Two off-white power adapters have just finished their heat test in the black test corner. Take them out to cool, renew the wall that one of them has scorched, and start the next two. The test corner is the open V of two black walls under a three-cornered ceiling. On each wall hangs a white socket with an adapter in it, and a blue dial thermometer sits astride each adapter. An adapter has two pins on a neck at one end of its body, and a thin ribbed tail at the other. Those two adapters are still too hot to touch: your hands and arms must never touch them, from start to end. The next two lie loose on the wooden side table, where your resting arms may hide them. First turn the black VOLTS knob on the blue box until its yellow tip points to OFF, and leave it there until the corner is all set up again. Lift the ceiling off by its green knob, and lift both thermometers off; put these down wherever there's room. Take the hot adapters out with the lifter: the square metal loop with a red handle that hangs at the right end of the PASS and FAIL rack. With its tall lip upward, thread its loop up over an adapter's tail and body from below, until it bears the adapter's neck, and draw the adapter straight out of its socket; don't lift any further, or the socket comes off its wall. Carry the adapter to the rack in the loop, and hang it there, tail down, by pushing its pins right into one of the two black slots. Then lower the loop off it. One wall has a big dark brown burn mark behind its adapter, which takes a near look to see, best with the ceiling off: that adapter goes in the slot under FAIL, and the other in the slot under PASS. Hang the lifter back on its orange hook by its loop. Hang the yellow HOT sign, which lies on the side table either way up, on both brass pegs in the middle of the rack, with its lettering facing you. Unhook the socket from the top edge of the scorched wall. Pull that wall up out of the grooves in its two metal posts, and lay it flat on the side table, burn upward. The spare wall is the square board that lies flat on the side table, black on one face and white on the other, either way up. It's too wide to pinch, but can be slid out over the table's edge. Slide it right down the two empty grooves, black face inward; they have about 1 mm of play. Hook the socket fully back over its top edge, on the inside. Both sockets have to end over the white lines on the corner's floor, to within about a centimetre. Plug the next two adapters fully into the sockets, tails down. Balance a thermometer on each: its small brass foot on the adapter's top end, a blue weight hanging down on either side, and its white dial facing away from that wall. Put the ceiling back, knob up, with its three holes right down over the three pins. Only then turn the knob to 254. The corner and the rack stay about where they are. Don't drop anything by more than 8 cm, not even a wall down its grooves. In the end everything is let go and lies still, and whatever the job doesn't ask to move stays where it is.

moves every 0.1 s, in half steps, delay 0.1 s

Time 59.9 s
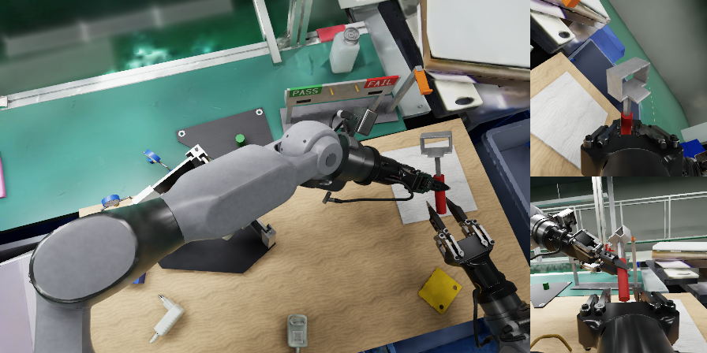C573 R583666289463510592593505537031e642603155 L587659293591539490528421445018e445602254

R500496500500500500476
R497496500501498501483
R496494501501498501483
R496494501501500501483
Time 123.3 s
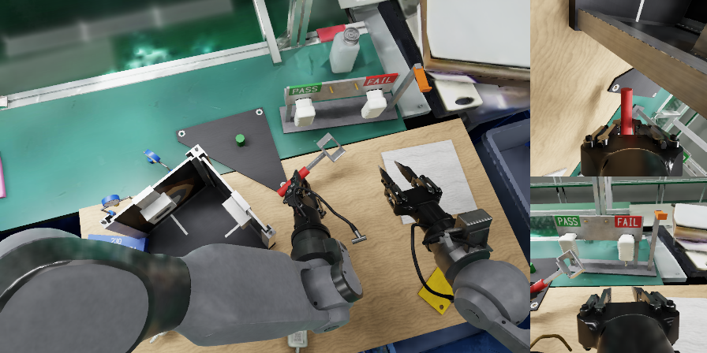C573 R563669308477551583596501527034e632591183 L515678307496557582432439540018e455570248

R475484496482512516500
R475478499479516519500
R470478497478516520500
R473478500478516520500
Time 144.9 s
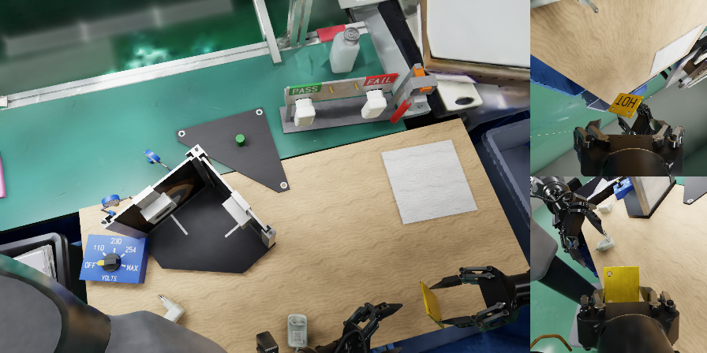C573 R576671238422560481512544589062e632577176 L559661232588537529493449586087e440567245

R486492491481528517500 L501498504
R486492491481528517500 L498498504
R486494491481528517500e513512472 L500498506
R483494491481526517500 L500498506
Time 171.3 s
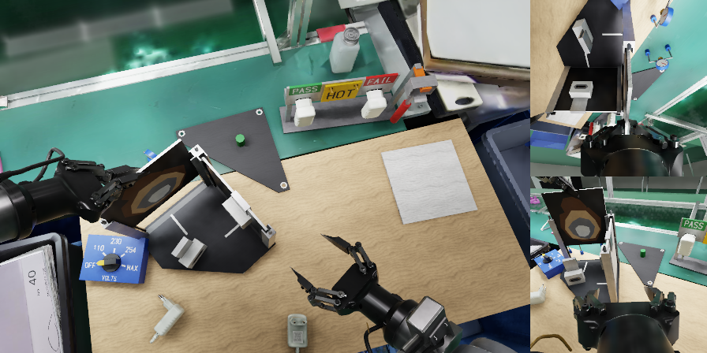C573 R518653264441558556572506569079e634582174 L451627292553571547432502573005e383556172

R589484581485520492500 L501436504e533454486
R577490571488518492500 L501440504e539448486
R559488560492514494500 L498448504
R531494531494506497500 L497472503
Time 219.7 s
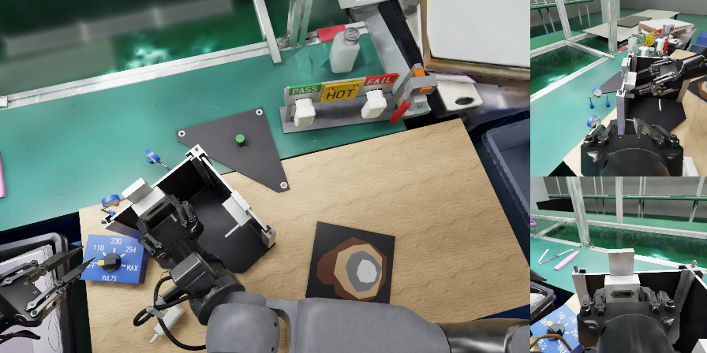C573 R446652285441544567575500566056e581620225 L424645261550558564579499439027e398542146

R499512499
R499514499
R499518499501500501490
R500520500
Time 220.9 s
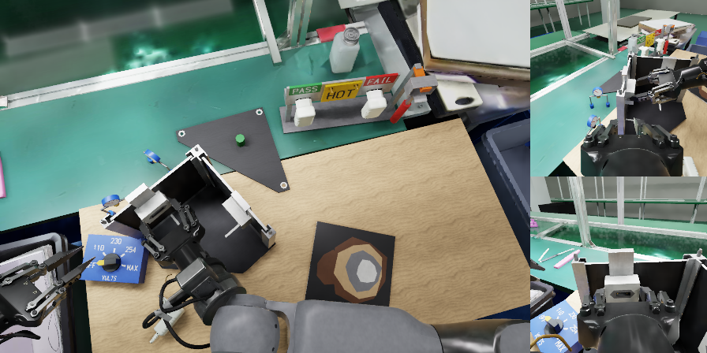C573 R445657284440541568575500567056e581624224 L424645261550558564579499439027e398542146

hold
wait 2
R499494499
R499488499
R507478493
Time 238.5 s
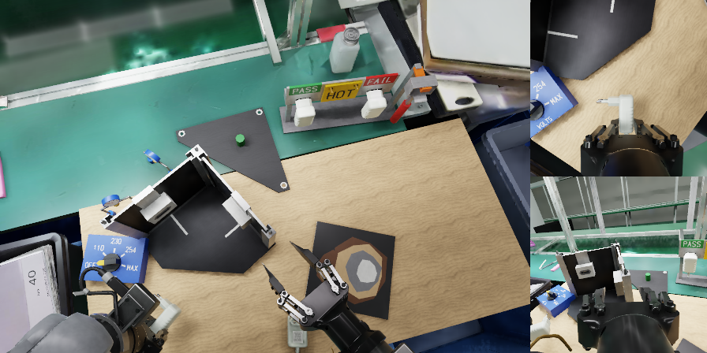C573 R502643260439533572579515560058e634618177 L449678229507600501578495438024e431522187

R477440478494504538500e498538486 L538414552525512486490
R472442484492504539500 L544410557528512483490
R470446487492502539500 L545406562531514483490
R471448491494502538500 L545404565531514483490
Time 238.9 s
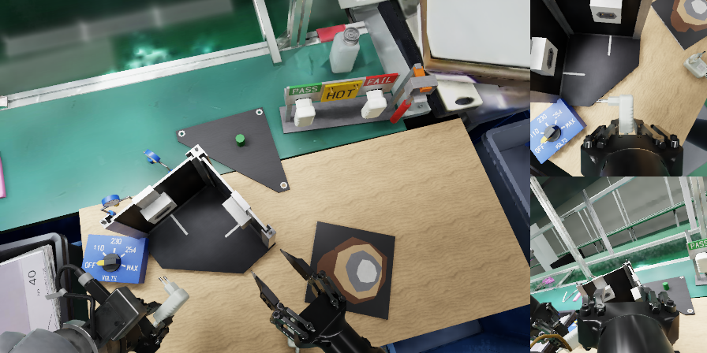C573 R498631257434519573573540556058e634624175 L457661238518597516572498431024e429521167

R469450493492502539500 L546404563529516482490
R468450494492502539500e472554520 L546404563531516480490
R468452494492502536500e466562522 L545404565532514482490
R476462497493502531500 L544406560529514485490
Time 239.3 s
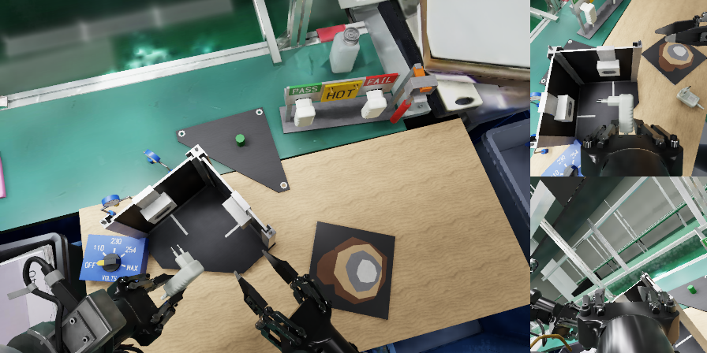C573 R493622256432505574561559552058e630631178 L465644249530590531566504425024e424523154

R480470499496502525500 L544408557528516483490
R486480499496502517500 L536424549522512486490e454524491
R489486499497500511500 L528440537518508490490e459522496
R494490500500500506500 L518456526513506494490
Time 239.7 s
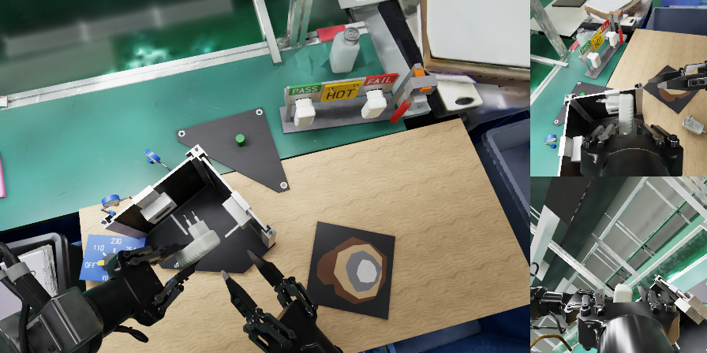C573 R488616256434496575550572548058e625639182 L474626261544578544559512420024e416528149

R499496499 L512466522512504495490
L505480514506502497490
L500490506
L498496504
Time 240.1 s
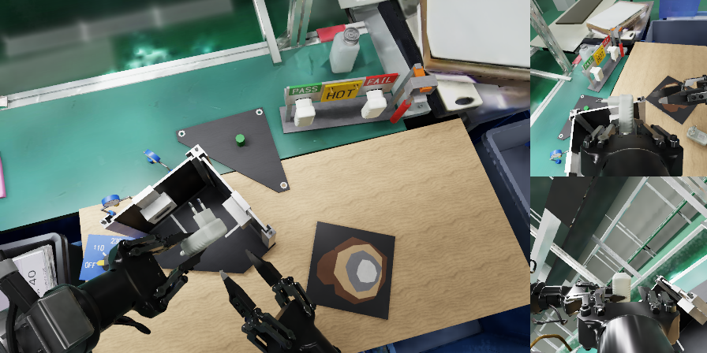C573 R488615256434495575548573548058e624640182 L477621264548574547557515419024e413529149

hold
hold
L499496501
L499496501
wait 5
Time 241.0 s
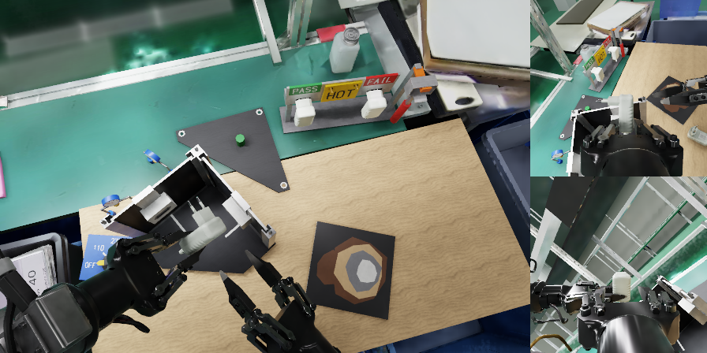C573 R488615256434495575548573548058e624640182 L476621264548574547557515419024e413529149

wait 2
R486498518
R471496537
R468498545
R471498545
R476500536e469518528
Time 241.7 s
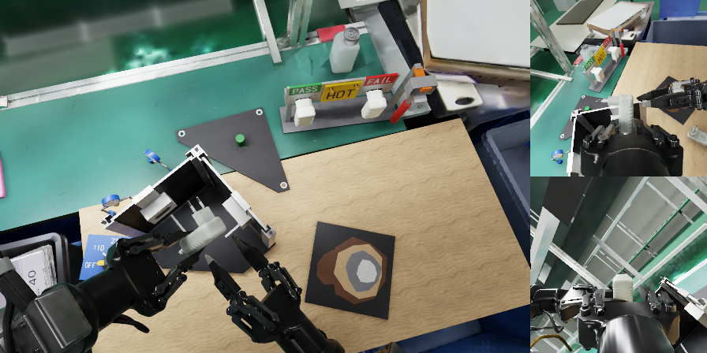C573 R482614262434494575548573548058e619642189 L476621264548574547557515419024e413529149

R480500529e474518518
R488500522
R491500517
R495498510
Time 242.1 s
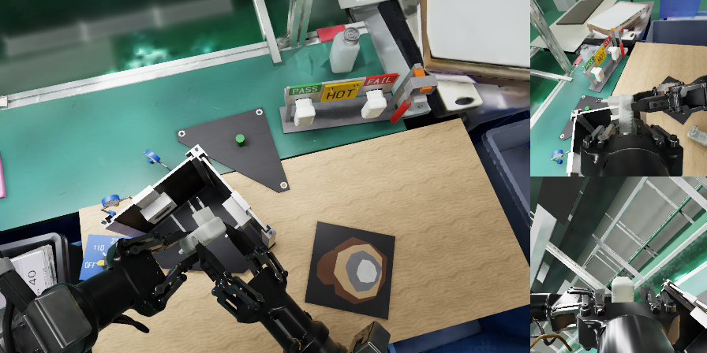C573 R478614267434495575548573548058e614644193 L476621264548574547557515419024e413529149

R500498506
hold
hold
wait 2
R499498501500500500460
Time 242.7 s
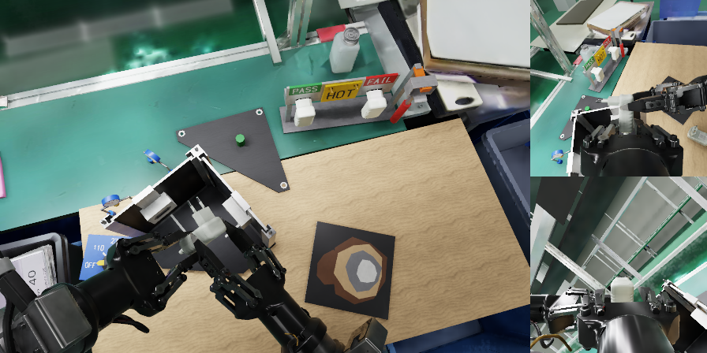C573 R478614268434495575548573548058e613644194 L476621264548574547557515419024e413529149

R500500500500500500460
R500500500500500500460
R500498500501500501461
R499498499501500501461
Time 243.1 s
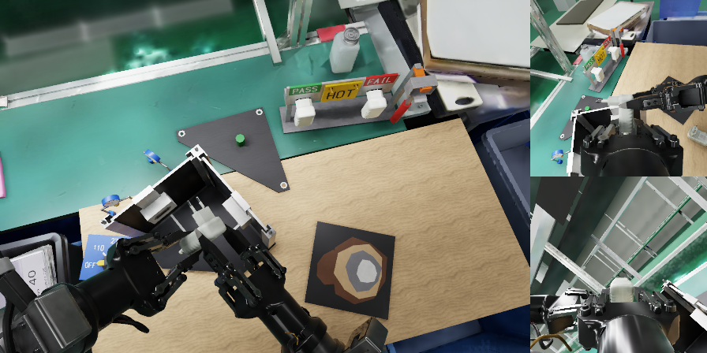C573 R478614268434495575548573548039e613644194 L476621264548574547557515419024e413529149

R499498499500500500461
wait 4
L500502500500500500525
L500502500500500500525
L500500500500500500521
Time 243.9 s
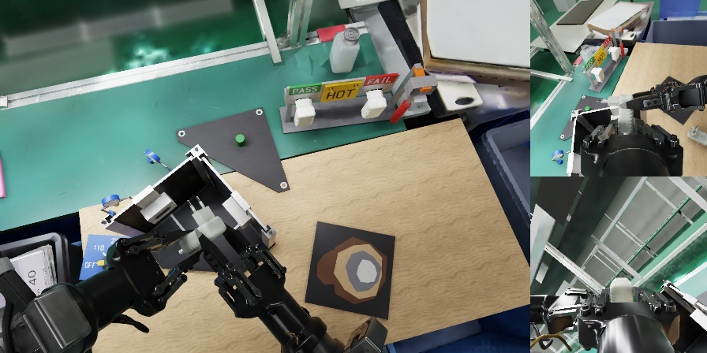C573 R478614268434495575548573548039e613644194 L476620264548574547557515419026e413529149

L500500500500500500506
hold
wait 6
L485480486
L472460474
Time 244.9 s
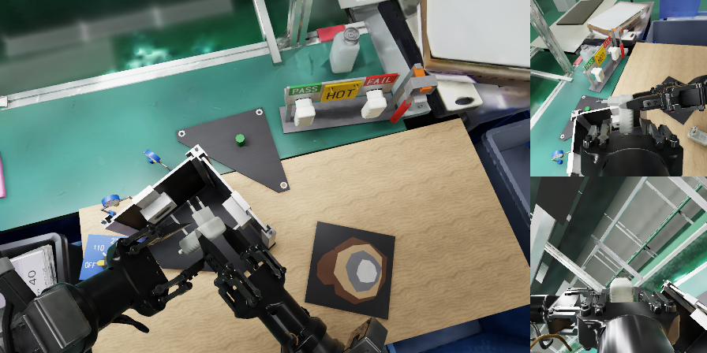C573 R478614268434495575548573548039e613644194 L476620263548574547557514419048e413530148

R493520501505498490490 L462456475
R486540499508498482490 L460464477501500499500
R481564503510498472490 L457484477499504496500e476530462
R476572503513498467490 L453500478499504496500
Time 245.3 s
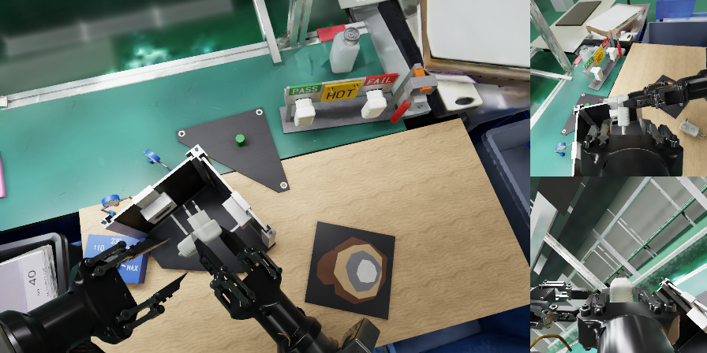C573 R476619267432497574554566552039e613644195 L469614257549574545555514418048e412534138

R474576504515498465490e485506511 L445522477497506494500
R474576502513498464490e482512510 L438536476496508493500
R477578504512500465490 L427550488495508491500
R476576503513498467490 L418558499495508491500
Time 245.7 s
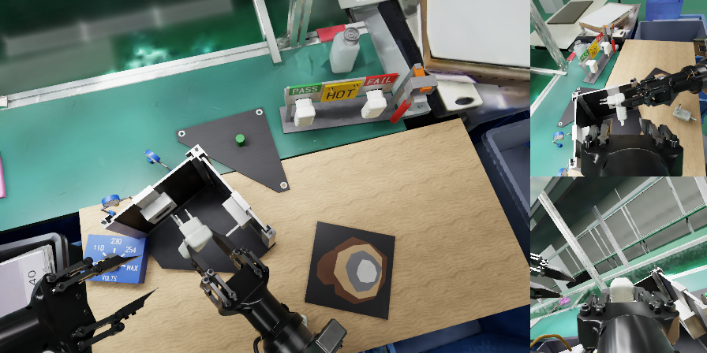C573 R471631267431505573566547559039e611643197 L460618252554574541551511415048e407539135

R476576503513498467490 L413564511493508493500e438536542
R476576503513498467490 L413568520493506493500e436538552
R476572503513498467490e469514517 L415570528495506494500
R477572504513498467490e468518515 L414572530495506494500
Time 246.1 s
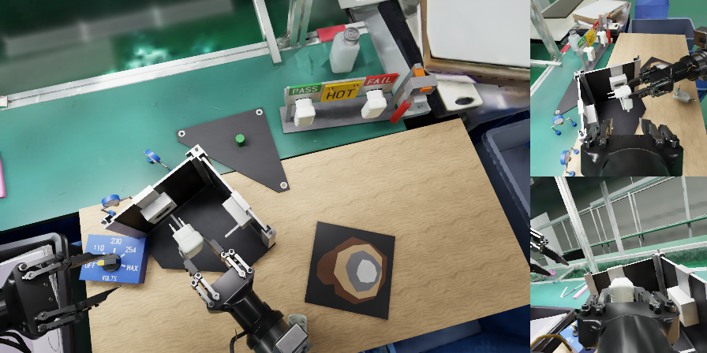C573 R465648267432516572574520565039e606643203 L441633254561572534544505410048e394547144

R481562503508500474490 L418568531495504494500
R487550504508500479490 L420564534496504496500
R485530511506500486490 L438550527497504497500
R483522520503500489490 L451538520
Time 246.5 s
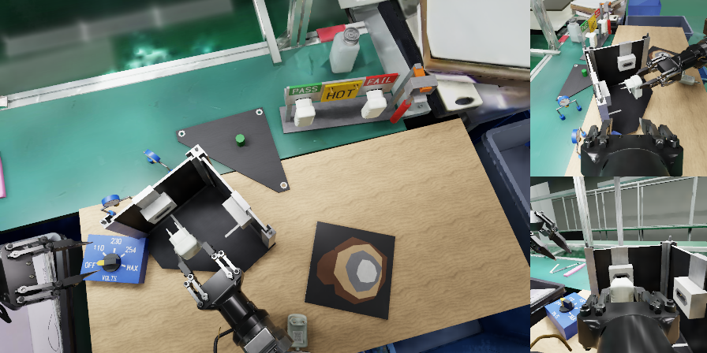C573 R460659267435522573575502566039e600644206 L427646260565570528540500408048e385554156

R482512525 L473520511
R485506525e478514506 L490508504
R492504515e487516498
R501504507
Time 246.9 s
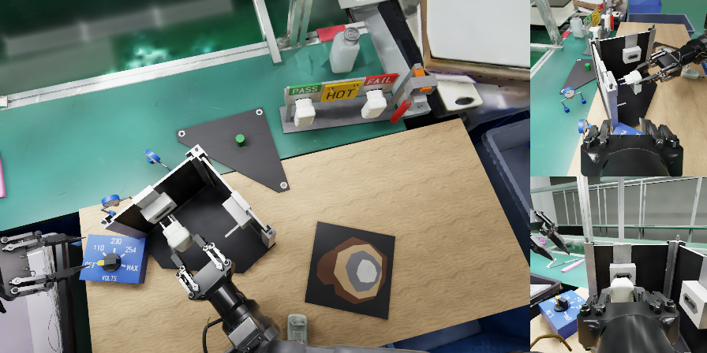C573 R457660271435524573574498567039e596645208 L422649262565570528540500408048e382557159

R503504503
R503502503
R503504503
R503504503
R503502503
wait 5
R500504506
R498504510501498501490
R499502511501496501490
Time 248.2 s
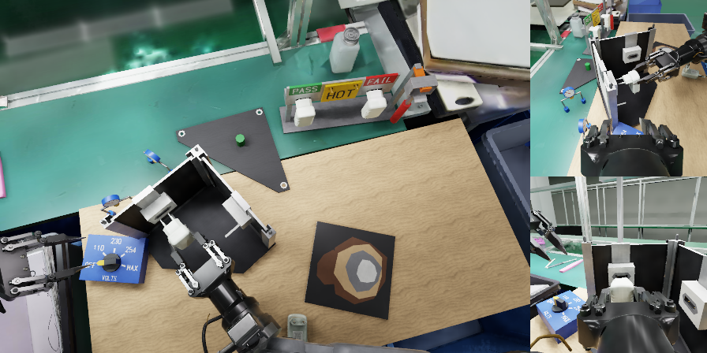C573 R456661272435523573574498567039e596645208 L422649262565570528540500408048e382557160

R500502508
R500500508
R495498507
R494496505
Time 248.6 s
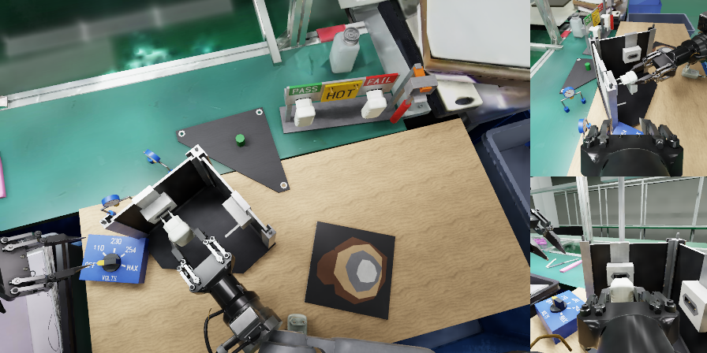C573 R456662273434523572574499568039e596645208 L422649262565570528540500408048e382557160

R494496505
R493498507
R492498510
R500500500
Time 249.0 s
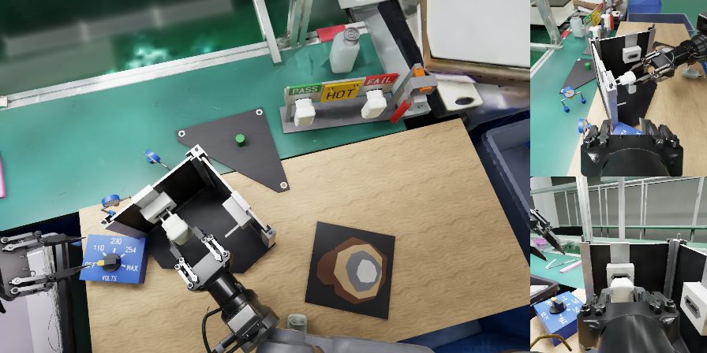C573 R456661274434523572574499568039e595645209 L422649262565570528540500408048e382557160

R500500500
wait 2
R506500495
R511500488
R511498485
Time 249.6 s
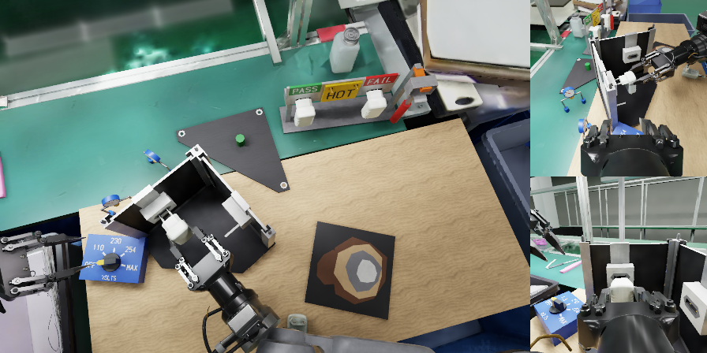C573 R456661274434523572574498568039e596645208 L422649262565570528540500408048e382557160

R509496483
R503498494
R494500503
R493500504
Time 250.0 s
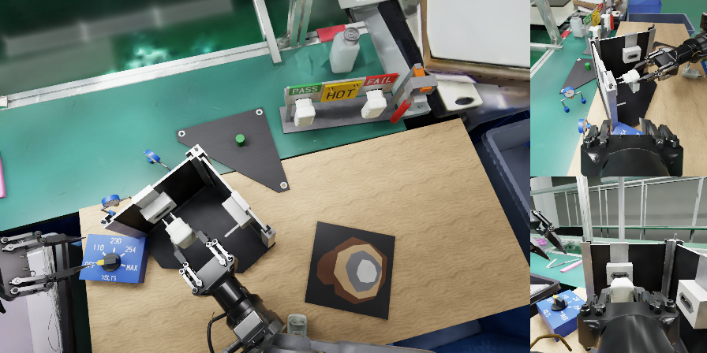C573 R458661272434523572574498568039e597645207 L422649262565570528540500408048e382557160

R496498501
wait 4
R499500501
R496498504
R494498505
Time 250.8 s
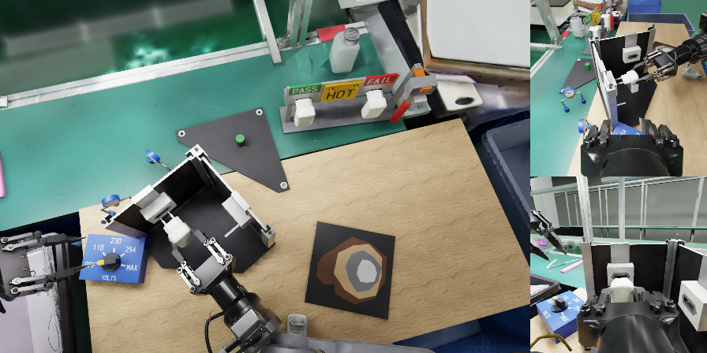C573 R457661273434523572574499568039e596645208 L422649262565570528540500408048e382557160

R494498505
R497500506
R497500506
R497500508
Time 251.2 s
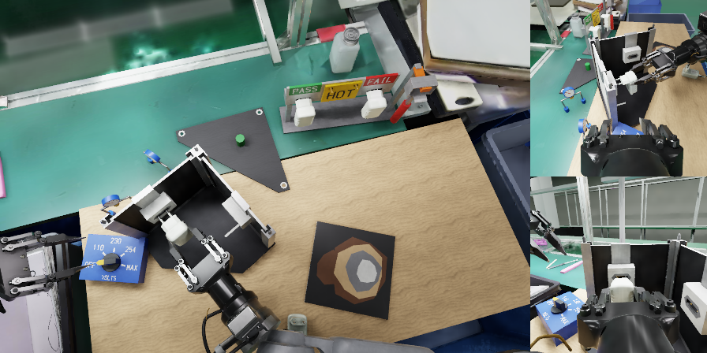C573 R456661274434523572574499568039e595645209 L422649262565570528540500408048e382557160

R494498508
R495500510
R500500500
hold
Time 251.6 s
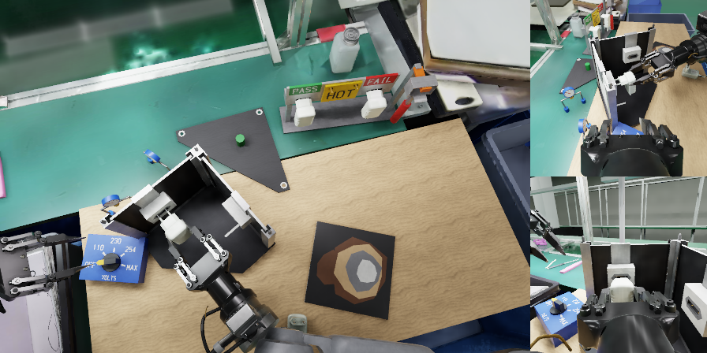C573 R455661274434523572574499568039e595645209 L422649262565570528540500408048e382557160

hold
hold
R506500492
R513500488
R514500485
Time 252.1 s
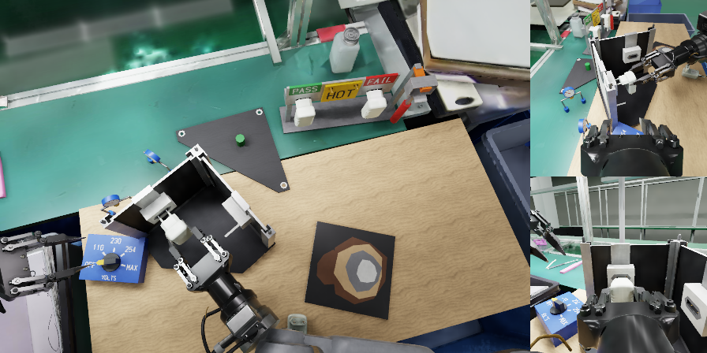C573 R456661274434523572573498568039e595645209 L422649262565570528540500408048e382557160

R514498485500498497490
R505500493
R496500504
R495500507
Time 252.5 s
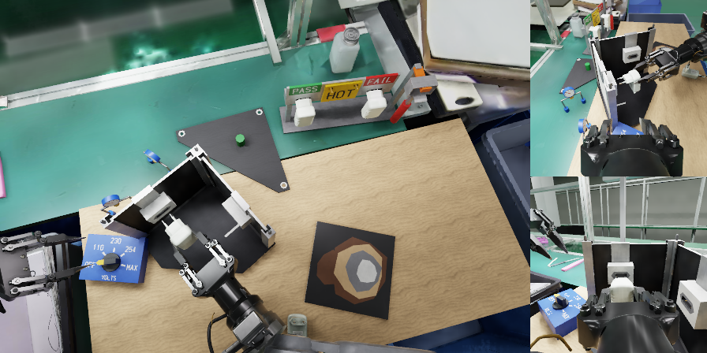C573 R457661272434524571573498568039e598644208 L422649262565570528540500408048e382557160

R498500504
Re497508497
hold
hold
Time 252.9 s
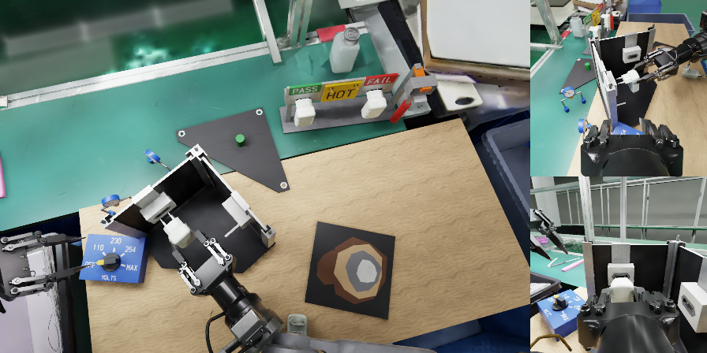C573 R457661272434524571573497569039e597645208 L422649262565570528540500408048e382557160

hold
hold
R497502506
R495502510499500501490
R497500508
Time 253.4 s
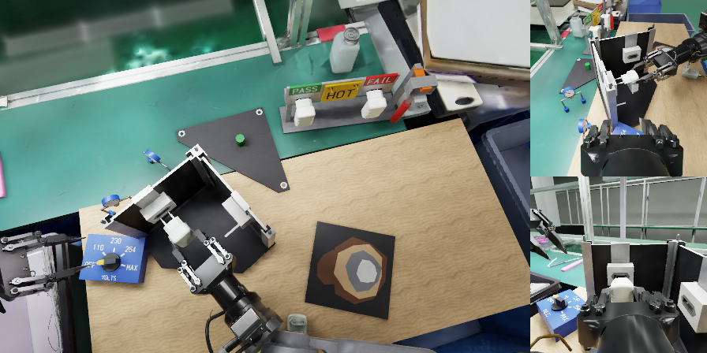C573 R457661273434524571573498569039e597645208 L422649262565570528540500408048e382557160

R497500506
R494500505
R494500505
R494500505
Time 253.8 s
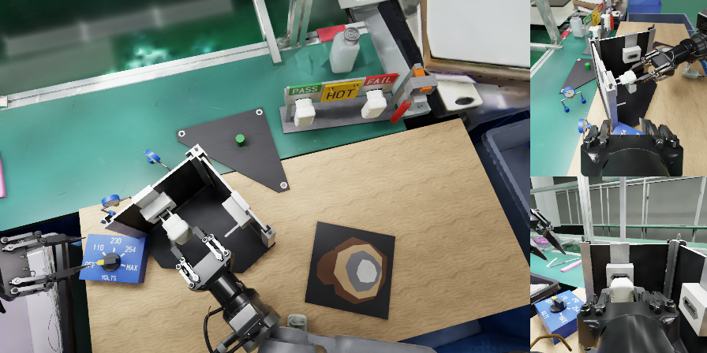C573 R456661274434524571573498569039e596645208 L422649262565570528540500408048e382557160

R494498505
R491500508
R500500500
R500500500
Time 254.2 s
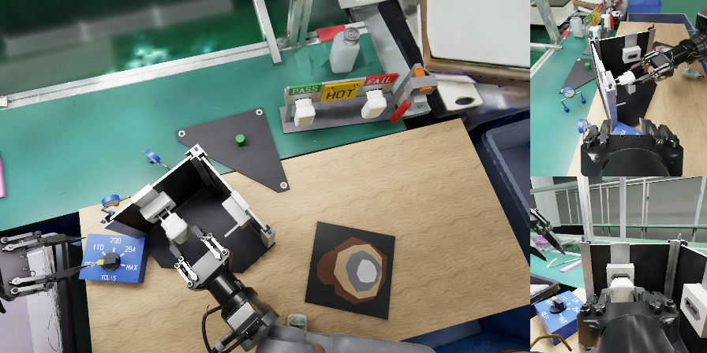C573 R455661275434524571573498568039e595645208 L422649262565570528540500408048e382557160

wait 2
R506500495
R511498488
R512498484501502499490
R509498483
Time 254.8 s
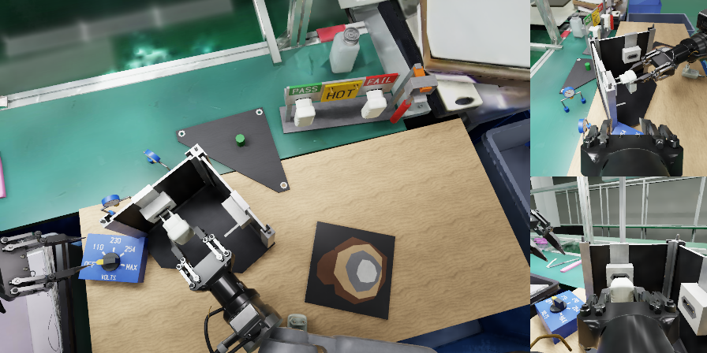C573 R457661274434524572573498568039e596645208 L422649262565570528540500408048e382557160

R500500492
R496502504
R496502504
hold
